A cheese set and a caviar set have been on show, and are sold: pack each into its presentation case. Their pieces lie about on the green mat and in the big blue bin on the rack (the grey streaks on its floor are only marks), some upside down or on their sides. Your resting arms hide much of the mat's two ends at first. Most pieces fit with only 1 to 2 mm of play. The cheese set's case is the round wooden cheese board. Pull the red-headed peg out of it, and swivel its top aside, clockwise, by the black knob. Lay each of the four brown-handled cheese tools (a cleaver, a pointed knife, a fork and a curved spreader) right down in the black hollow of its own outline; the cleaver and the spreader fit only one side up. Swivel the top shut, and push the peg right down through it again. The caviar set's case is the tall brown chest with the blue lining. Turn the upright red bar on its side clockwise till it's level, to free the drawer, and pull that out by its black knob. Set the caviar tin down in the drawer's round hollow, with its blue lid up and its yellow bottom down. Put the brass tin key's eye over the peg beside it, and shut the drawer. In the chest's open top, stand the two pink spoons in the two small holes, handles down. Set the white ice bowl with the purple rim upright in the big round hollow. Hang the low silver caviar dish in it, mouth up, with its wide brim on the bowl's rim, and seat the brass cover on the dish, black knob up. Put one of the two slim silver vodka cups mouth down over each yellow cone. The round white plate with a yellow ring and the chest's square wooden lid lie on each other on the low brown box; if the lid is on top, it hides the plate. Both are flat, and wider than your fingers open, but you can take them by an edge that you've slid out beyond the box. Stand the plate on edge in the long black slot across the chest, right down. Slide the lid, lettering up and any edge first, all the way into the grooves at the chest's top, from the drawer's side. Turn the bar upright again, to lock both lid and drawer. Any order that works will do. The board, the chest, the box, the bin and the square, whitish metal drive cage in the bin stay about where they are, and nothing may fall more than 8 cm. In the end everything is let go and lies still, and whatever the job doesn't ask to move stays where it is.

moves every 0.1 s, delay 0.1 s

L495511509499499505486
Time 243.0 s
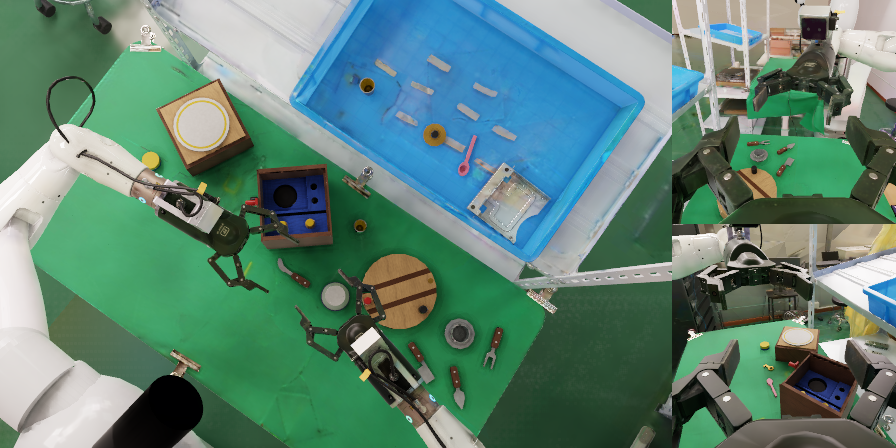C581 R484790274434511575575504566094e523785155 L475783274586507450450497414094e348787295

L490523518498497510486
L487529523499496512490
L492518513500498507500
L492517514499498507487
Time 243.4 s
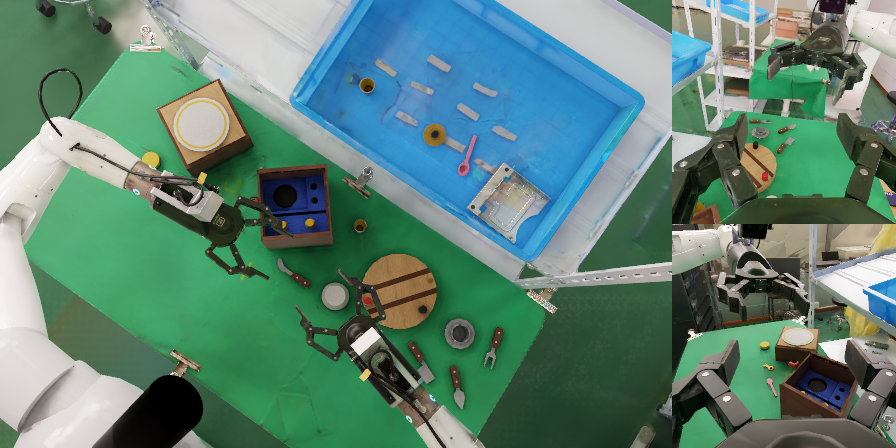C581 R484790274434511575575504566094e523785155 L472791281586517453454490412080e346784296

L489523518498497510487
L487528523498495512490
L492517513499497507500
L492518513499497507486
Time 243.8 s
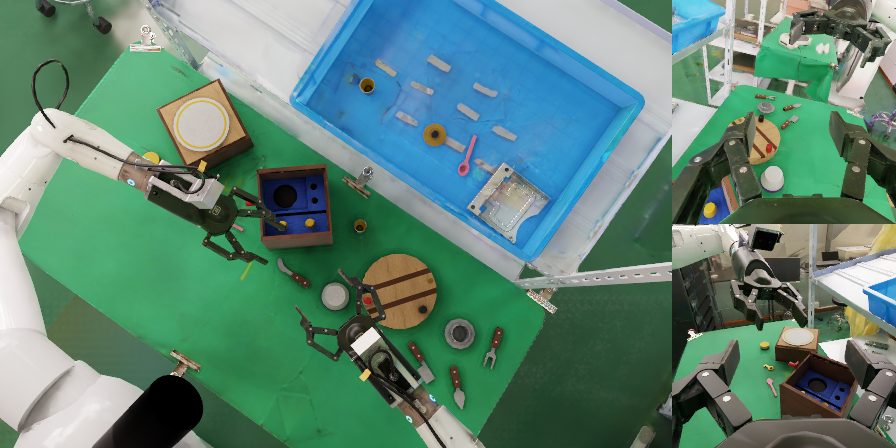C581 R484790274434511575575504566094e523785155 L468800287586526456460482410068e344781297

L489524518498496509486e496486505
L487529523497495511490e497484506
L492516515498497507500
L492516514499497507486
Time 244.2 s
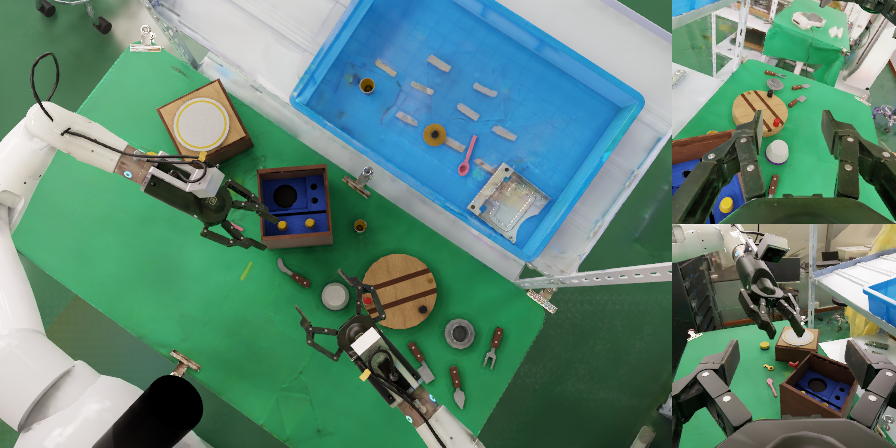C581 R484790274434511575575504566094e523785155 L464809294584535459467475409055e343777298

L489523518498495509486
L486529523497494511490
L491518514498497507500
L492517513499497506486
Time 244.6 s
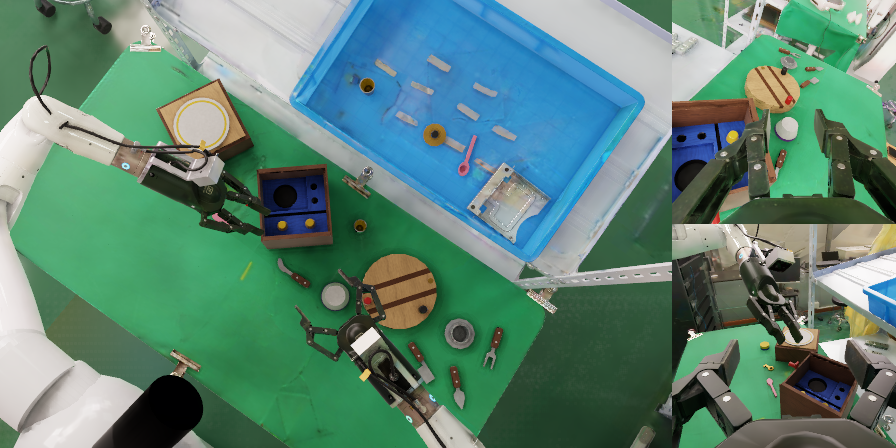C581 R484790274434511575575504566094e523785155 L460817302582544464476468408041e343774300

L491522516498496508486
L488528522498494510490
L493516513499497506500e501492503
L493517513499496506486e501492503
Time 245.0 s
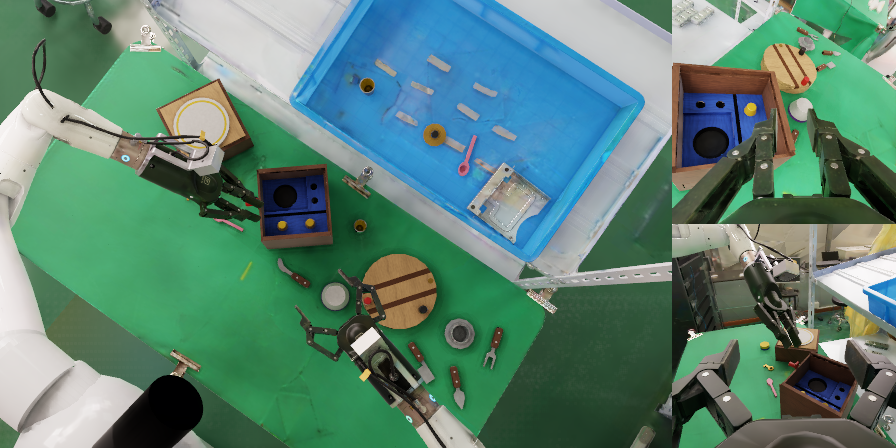C581 R484790274434511575575504566094e523785155 L457826308579552467485464408028e345773301

L490522520498494507486
L487526522498494508490
L492517512498497506500
L495513509499497505486
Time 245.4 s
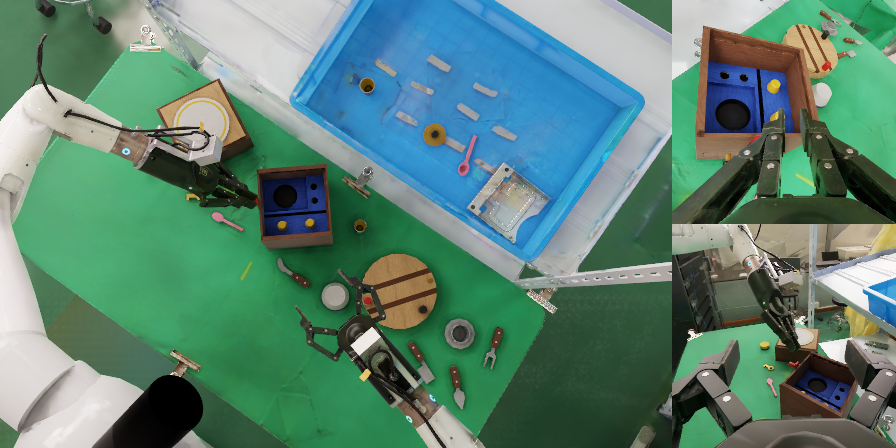C581 R484790274434511575575504566094e523785155 L453834315576558471496460408014e346771302

L495513509499497504486
L494513510500497504494
L495511508499498503500
L497508507500498503500
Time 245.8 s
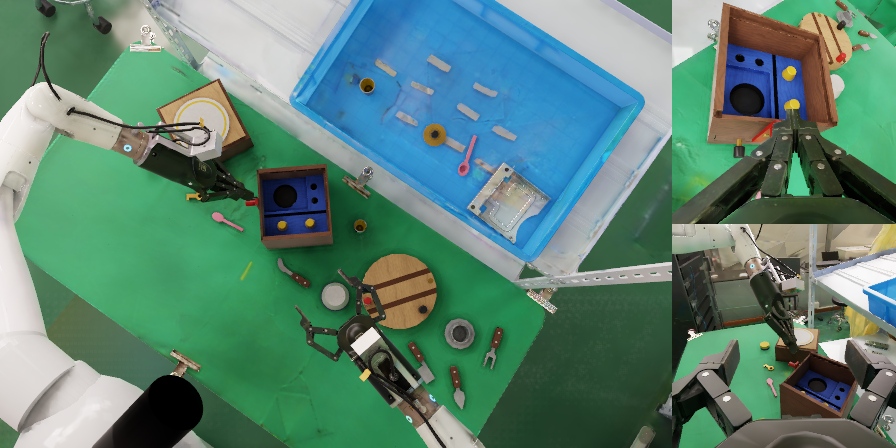C581 R484790274434511575575504566094e523785155 L451839319574562474502459409000e347770303

L498507504e501494502
L498506505500499502500
L496505507
L498505505500498502500
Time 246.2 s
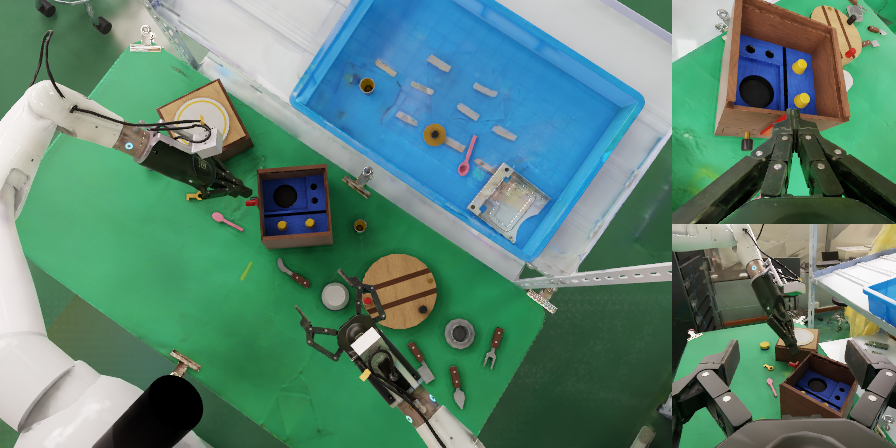C581 R484790274434511575575504566094e523785155 L450842321572565475505459409000e348769304

L498506503
L498504503
L498503501
L500501498
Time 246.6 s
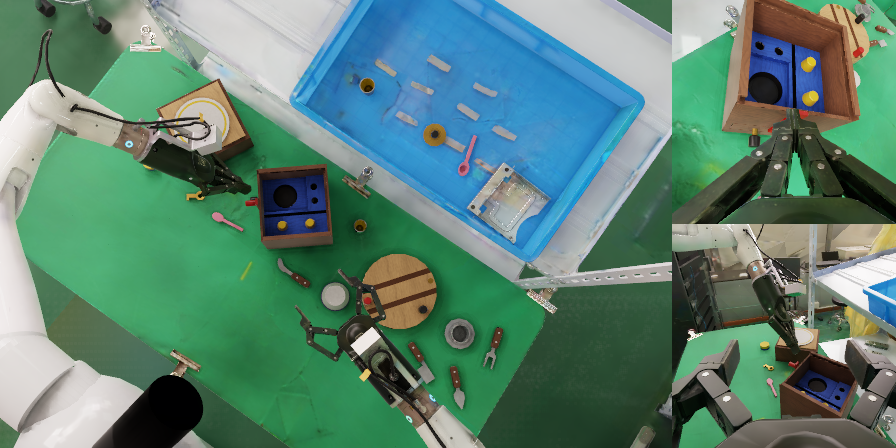C581 R484790274434511575575504566094e523785155 L449844323572566476507459409000e349769304

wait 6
L500510499
L499520498
L500519497499500501500
L501512495e499505498
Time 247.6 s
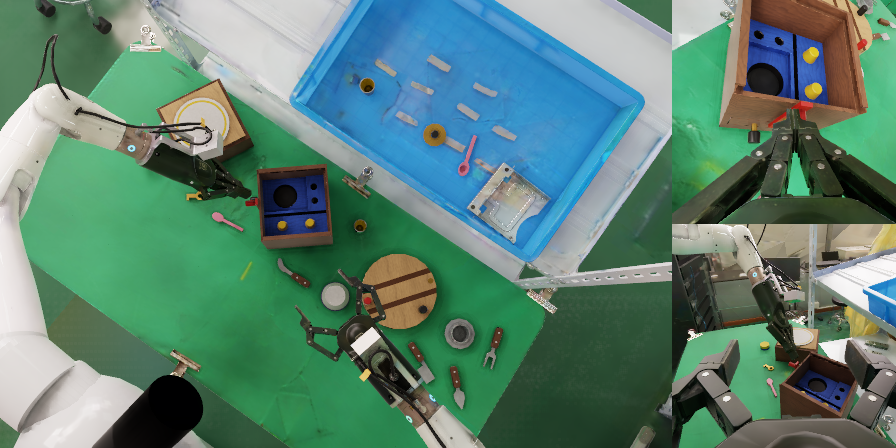C581 R484790274434511575575504566094e523785155 L448849322571566475507459409000e349771303

L502505491
L500502487
L500500488
L500501489
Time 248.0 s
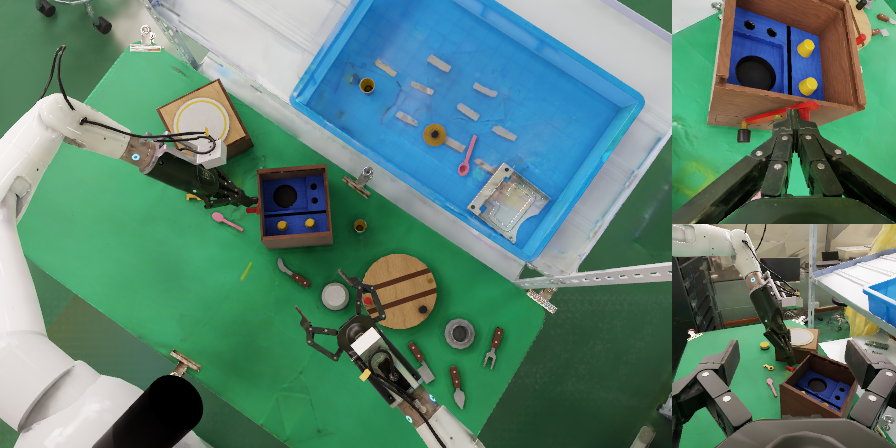C581 R484790274434511575575504566094e523785155 L449851317570566474506458409000e347773302

L500504491
L500506492
L500507493
L500508495
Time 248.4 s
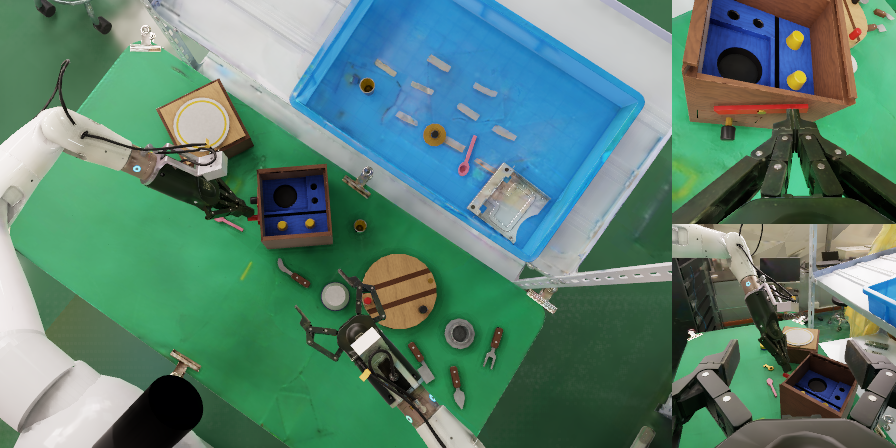C581 R484790274434511575575504566094e523785155 L450854312570566474506458409000e343773300

L500507497
L500506499
L500502501
L500501502
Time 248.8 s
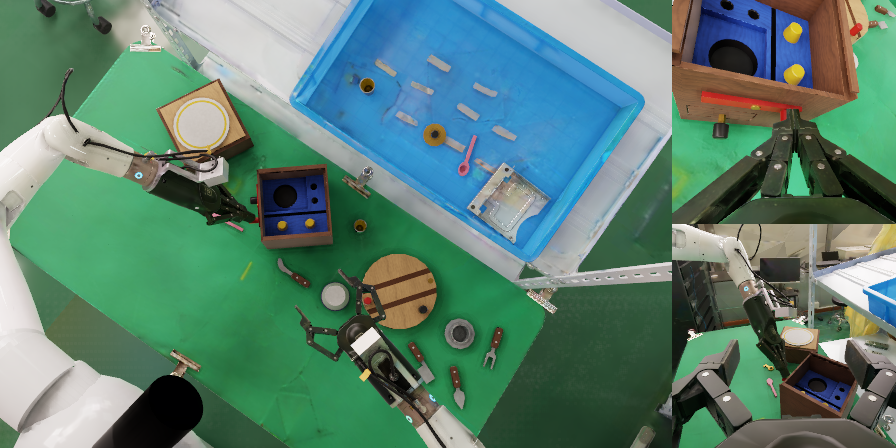C581 R484790274434511575575504566094e523785155 L450856310571566474506458409000e342774299

L499488502500499500530
L499476502500499500530
L499481504501500499524
L499494503501500500507
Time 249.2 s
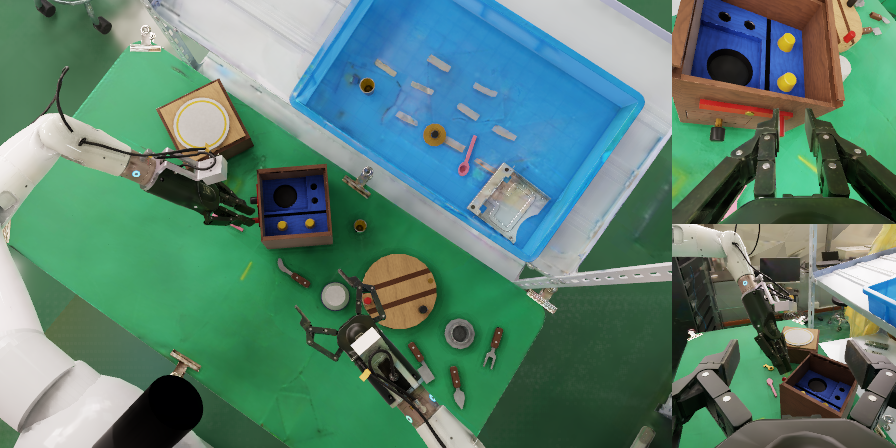C581 R484790274434511575575504566094e523785155 L450851310571566474507458410027e340772299

L499499503
L499499503
L499500504
L499500503
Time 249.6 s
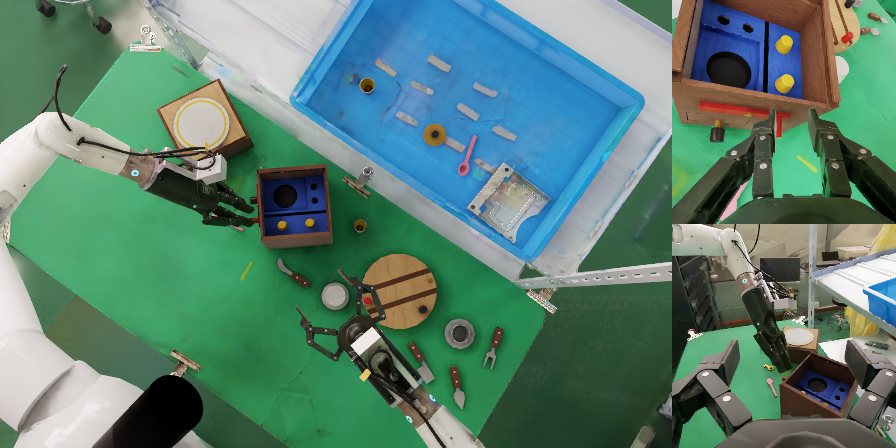C581 R484790274434511575575504566094e523785155 L450850310571566474507458410030e340772299

L500500502
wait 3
L494501515505502498508
L488503528510503497508
L488504531510502497506
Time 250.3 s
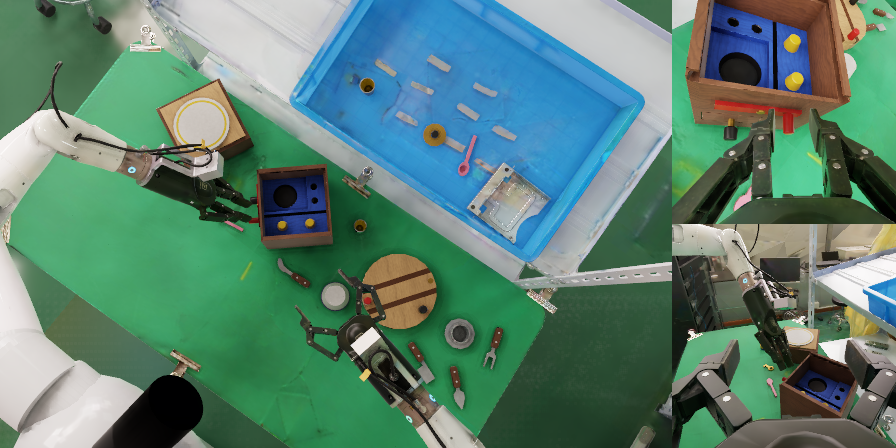C581 R484790274434511575575504566094e523785155 L448851314571566477504464407034e340772299

L493516519506501499500
L496529512503499502500
L497535508503499503500
L498521505
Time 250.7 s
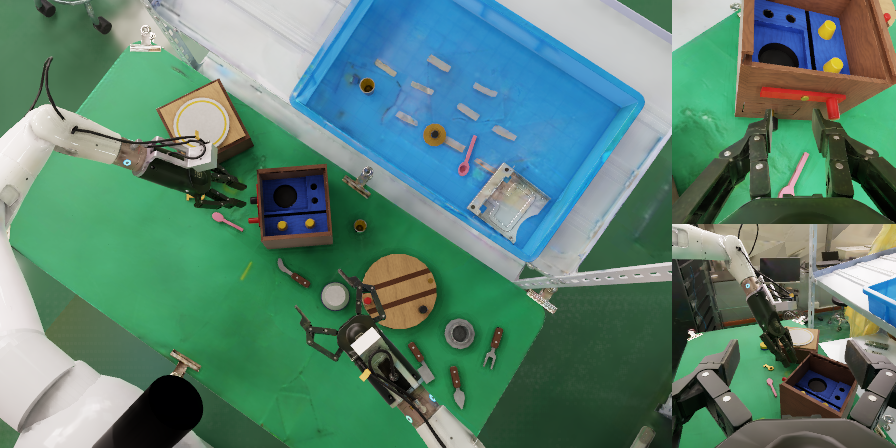C581 R484790274434511575575504566094e523785155 L444859323571568483504472404037e342774299

L502522501501499502500
L506530501501498502500
L504529498500498503500
L509521497
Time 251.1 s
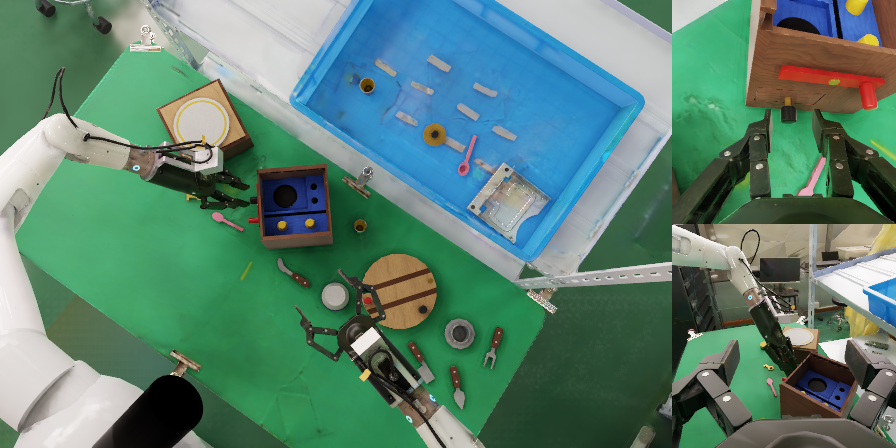C581 R484790274434511575575504566094e523785155 L445869324569571486507475404037e344778298

L515517497
L511512495500501500474
L504505497500501500474
L501502499500500500481
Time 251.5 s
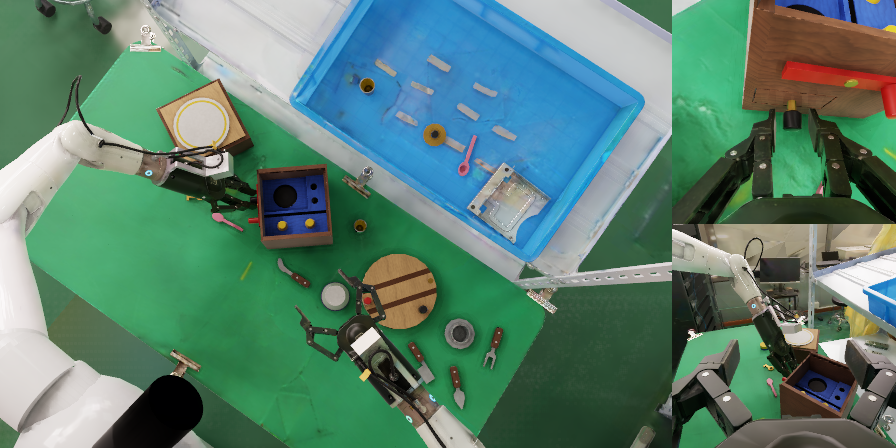C581 R484790274434511575575504566094e523785155 L449874324569571487507475404024e348781298

L501501499500500500494
L500501499500500500494
L500501499500500500494
L486501498500500500504
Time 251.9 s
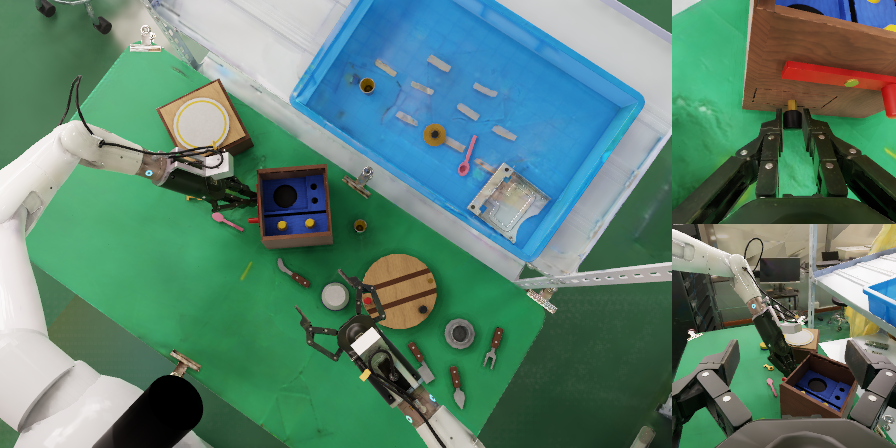C581 R484790274434511575575504566094e523785155 L449874324569571487507475403018e347781298

L471501497
L475501497
L474501497
L467501496
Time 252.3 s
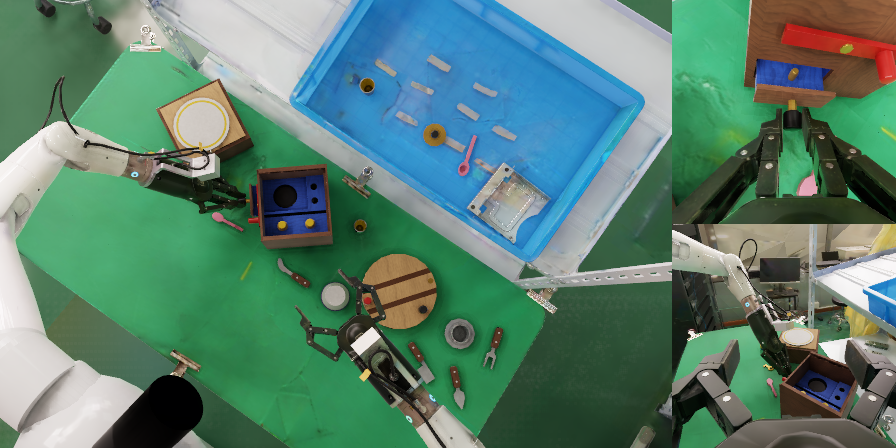C581 R484790274434511575575504566094e523785155 L441874323569571487507475403018e343780296

L475501497
L476501497
L472501497
L474501497
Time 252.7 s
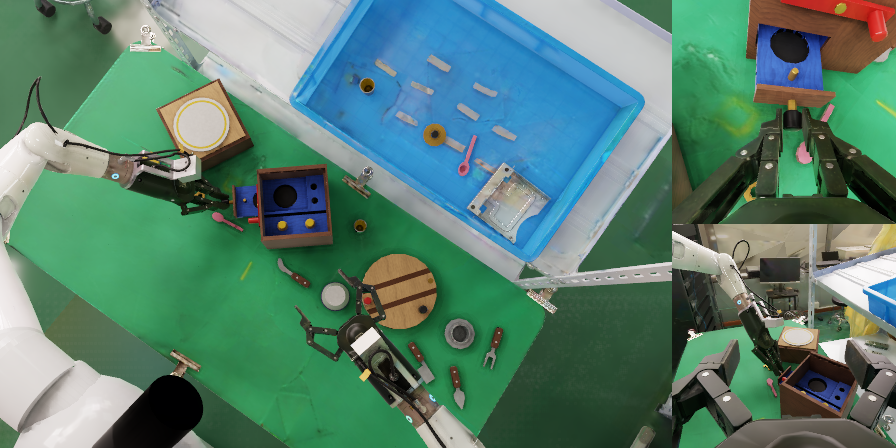C581 R484790274434511575575504566094e523785155 L430874322569571487507475403018e338779294

L487501498499500500519
L495501499499500500519
L500500499499500500514
L503499499
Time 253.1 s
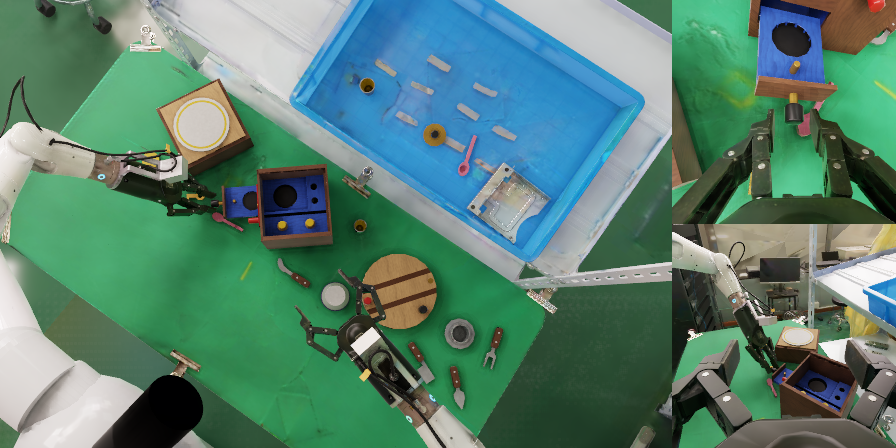C581 R484790274434511575575504566094e523785155 L425875322569571487508475404034e336778293

L502500499
L501500498
hold
L493480500
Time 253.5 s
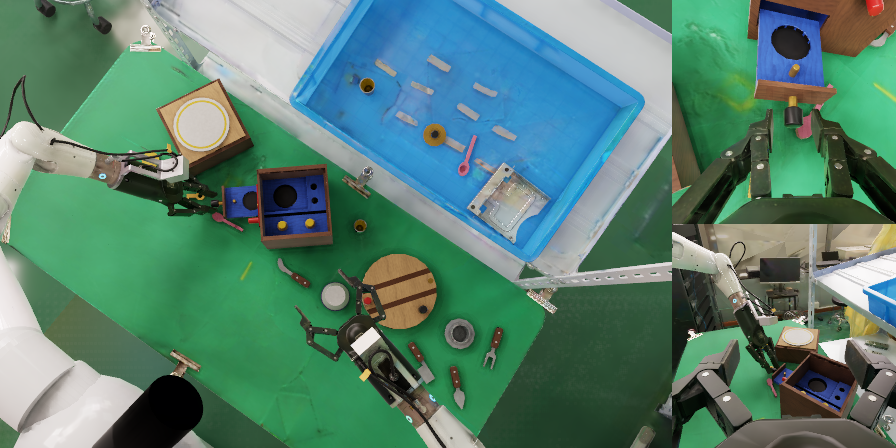C581 R484790274434511575575504566094e523785155 L425875322569571486507474404035e336778293

L486461502
L488471505
L496490503
hold
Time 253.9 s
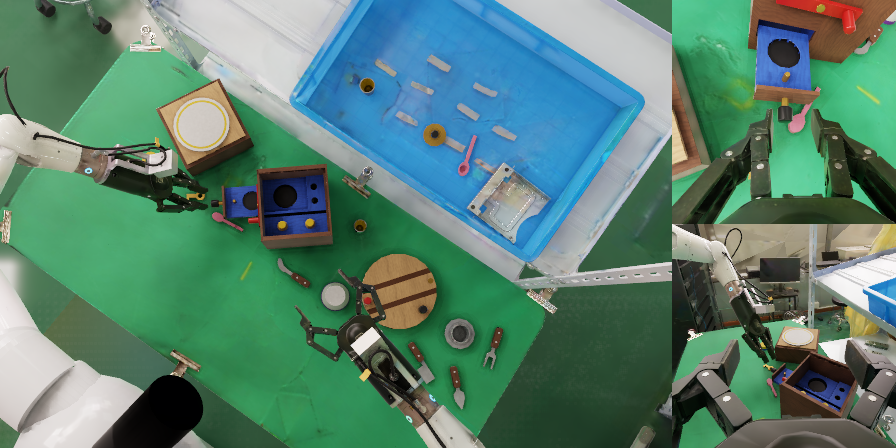C581 R484790274434511575575504566094e523785155 L422865322569571486507474404035e332772293

hold
hold
L499501502505506503500
L497503502510512505500
L498503502512515506500
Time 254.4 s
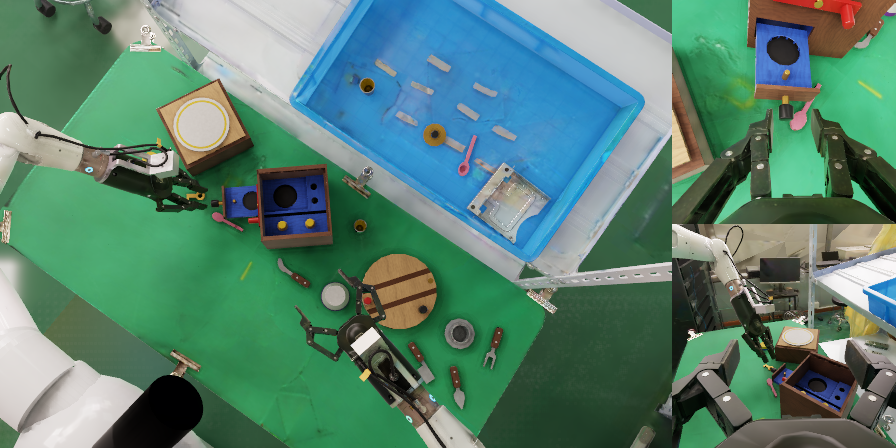C581 R484790274434511575575504566094e523785155 L421865322566574486502479402035e332772294

L497504501511516507500
L498503501511516506506
L498504501511516506506
L497504501510516506507
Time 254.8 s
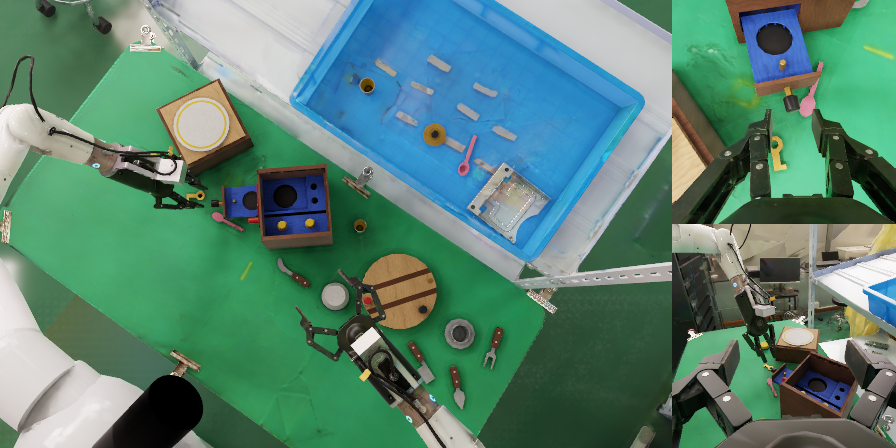C581 R484790274434511575575504566094e523785155 L419867323555582485482494402038e336769297

L498503501510517506500
L497504501510517507500
L498504501510517506500
L498503501509517506500
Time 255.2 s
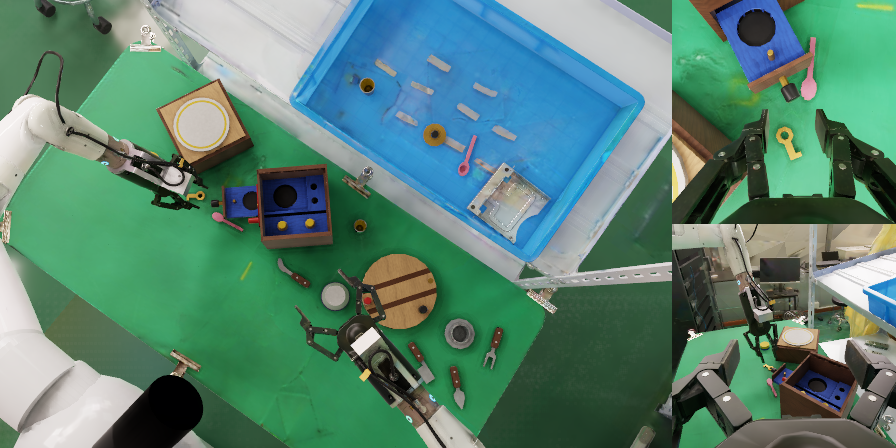C581 R484790274434511575575504566094e523785155 L418869323544589486459505409043e341768300

L497503501509517506500
L498503502509518506506
L497504502508517506506
L498504501508517506506
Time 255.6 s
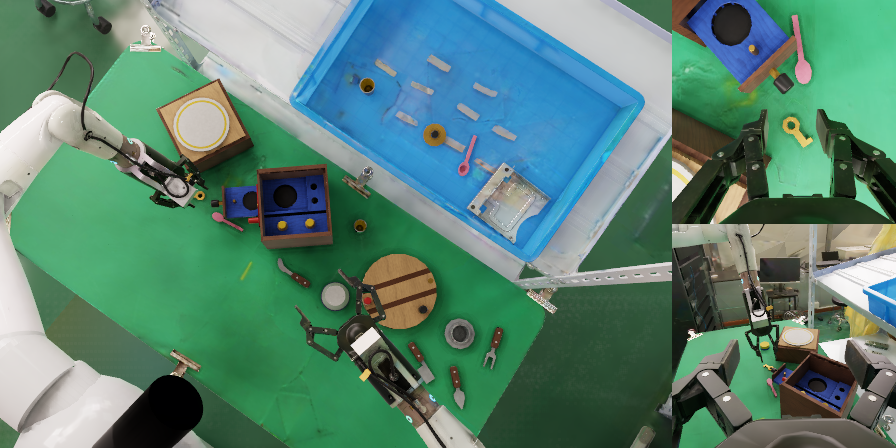C581 R484790274434511575575504566094e523785155 L416870324533594488438512423046e346766303

L497504501507518506500
L498503502507518506500
L498503502507517506500
L498503501507518506505
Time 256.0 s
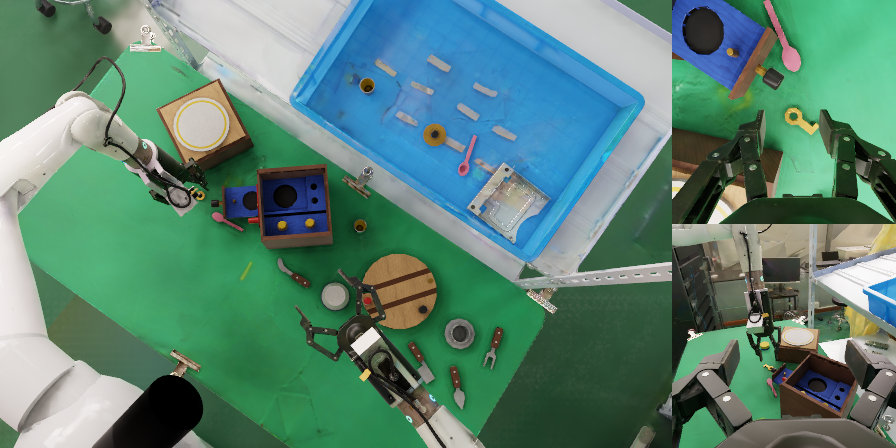C581 R484790274434511575575504566094e523785155 L414872325522597491419513442050e352765306

L497503502507519506500e515490507
L498503502506519506505e516489507
L499503502506518506500
L499503502506518506500
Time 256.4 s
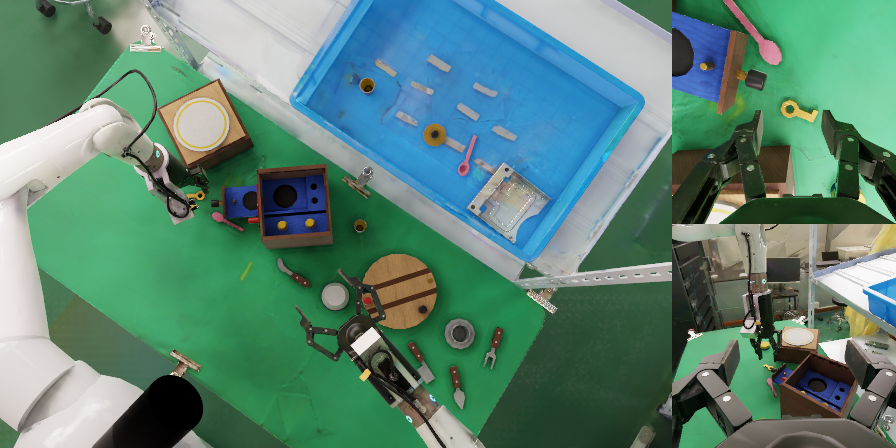C581 R484790274434511575575504566094e523785155 L412873326511599496406509467055e358762308

L497503502505519506500
L498502503505519506500
L498503502505518507500e518491504
L499502501503511504500e512491503
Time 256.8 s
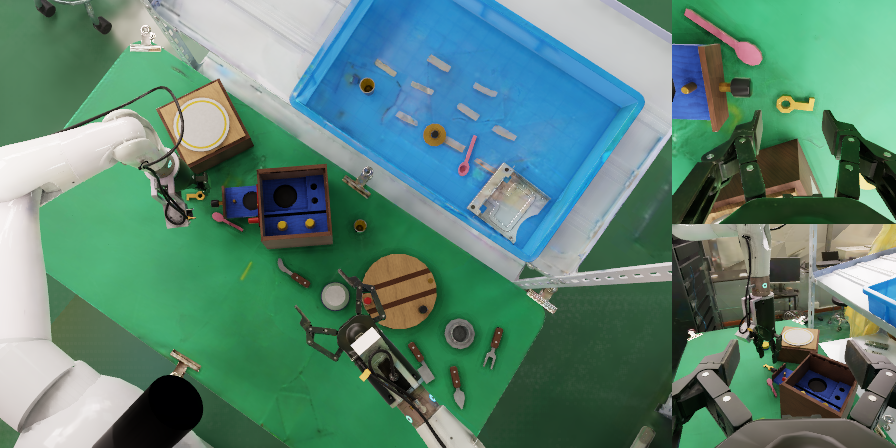C581 R484790274434511575575504566094e523785155 L410874327502600502400502493056e363762310

L502500500501503501500
hold
hold
hold
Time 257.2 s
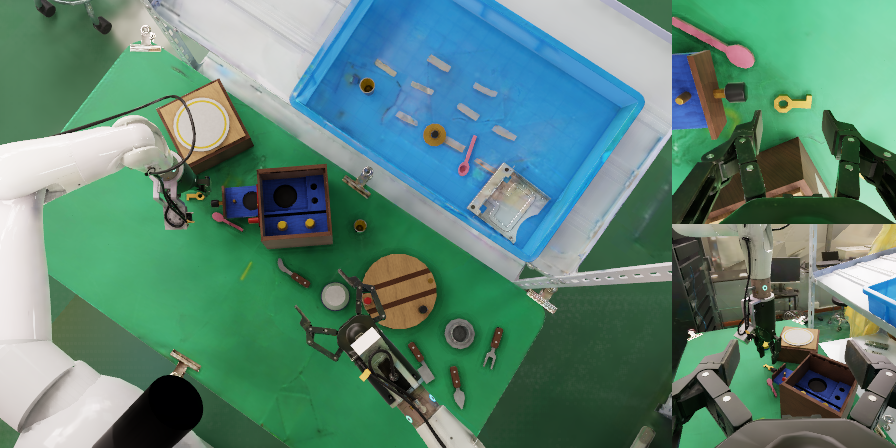C581 R484790274434511575575504566094e523785155 L410875328499600503400499498056e366760310

hold
L500512501500501500500
L498524502500502500500
L497528501
L499523501
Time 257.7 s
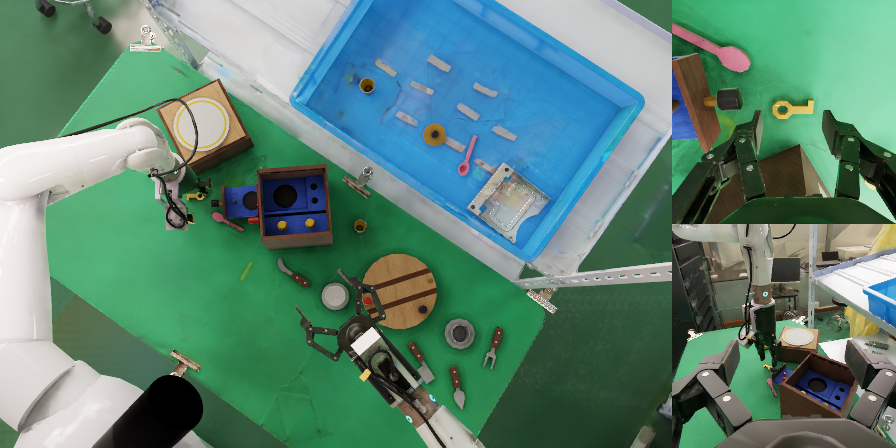C581 R484790274434511575575504566094e523785155 L410880328499600503400499500056e366762310

L501513501
L500505500500500500473
L500501500500500500473
L500501500500500500481
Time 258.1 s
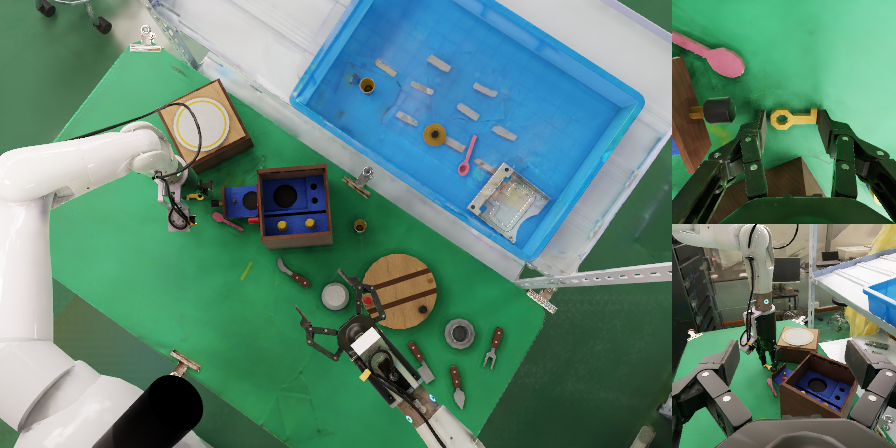C581 R484790274434511575575504566094e523785155 L410885328499600503400499500045e367765310

L500501500500500500488
L500501500500500500488
L500501500500500500488
L500485500
L500469500
L500476502
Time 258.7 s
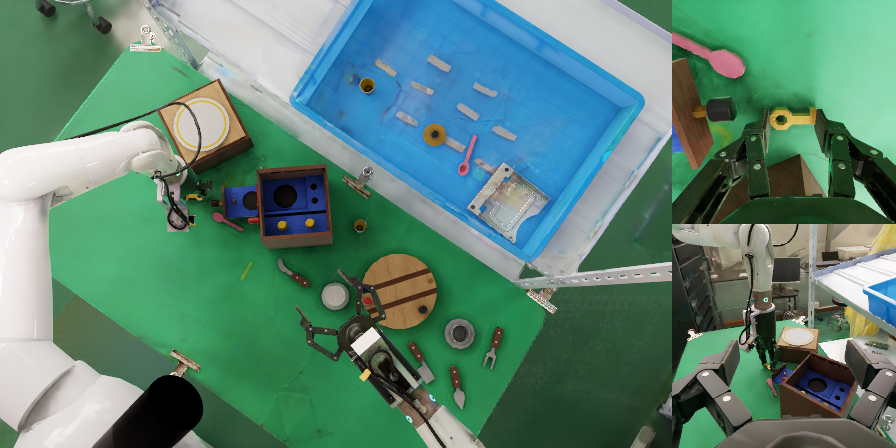C581 R484790274434511575575504566094e523785155 L410881328499600503400499501042e367764310

L500492501
L499499499
hold
hold
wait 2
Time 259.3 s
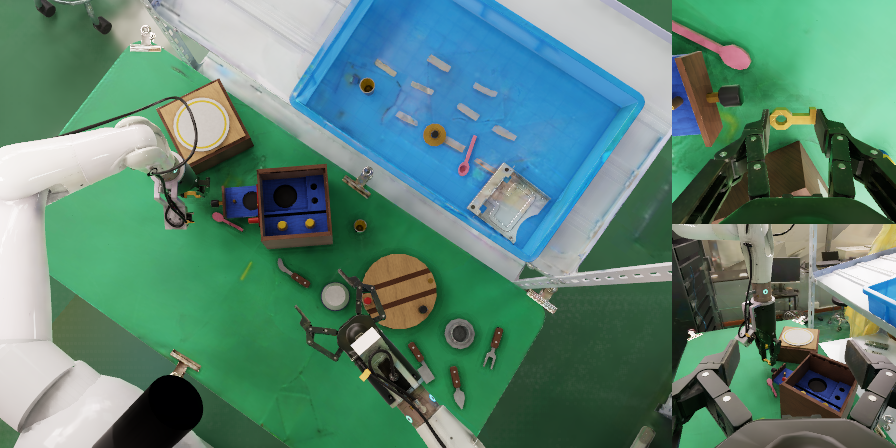C581 R484790274434511575575504566094e523785155 L410877328499600503400499501042e366761310

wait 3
L492493489496504501490
L483488477492507502490
L480486474491507503490
L488486477492512502490
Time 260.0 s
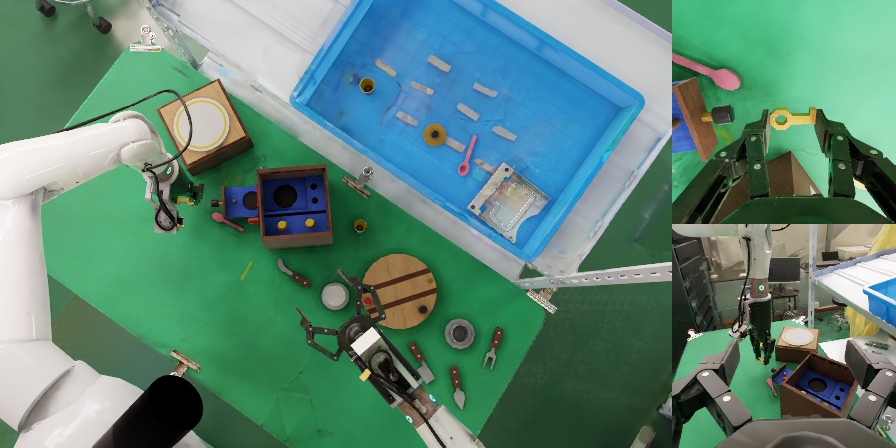C581 R484790274434511575575504566094e523785155 L405874322497600496400498508042e365759310

L497486481493516500490e507483503
L507488487495518499490e513482503
L512490493497518499490
L516493497499519499490
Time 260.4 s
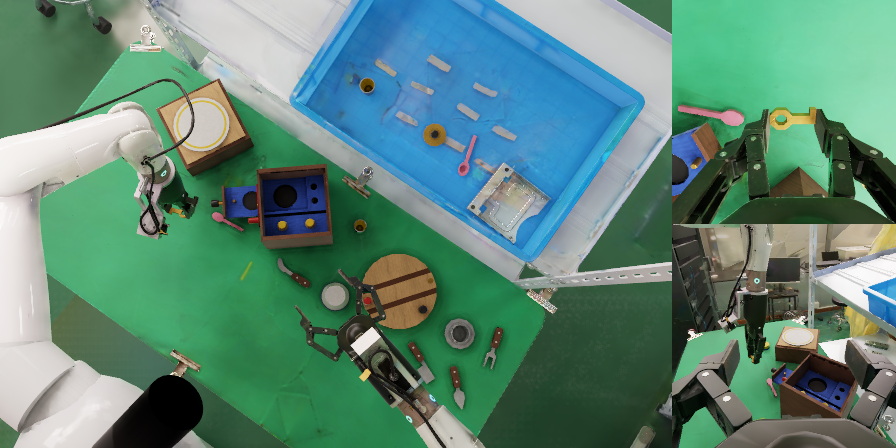C581 R484790274434511575575504566094e523785155 L405868316495599488405499531042e367754311

L515494498500519498490
L517495501500519498490e517488501
L518496503501519498490e519486501
L522497506502518497490
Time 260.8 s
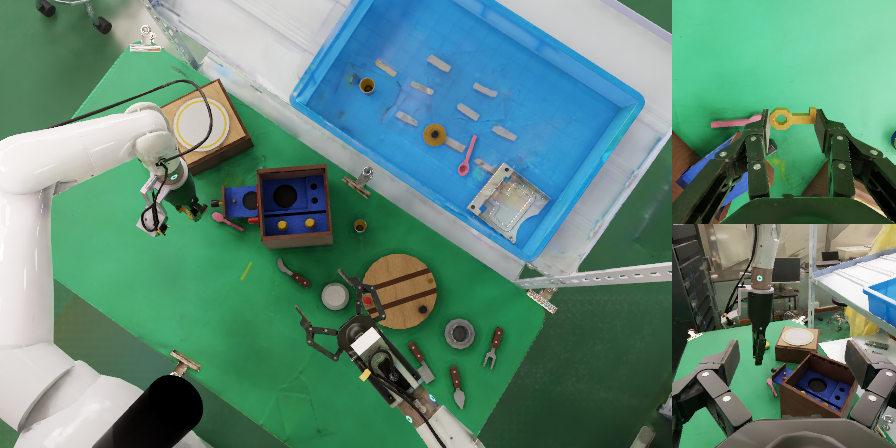C581 R484790274434511575575504566094e523785155 L411866316495599489417502556042e374751312

L520498507502519497490
L521499509502519497490
L523499511503518497490
L524500512503518496490e516491498
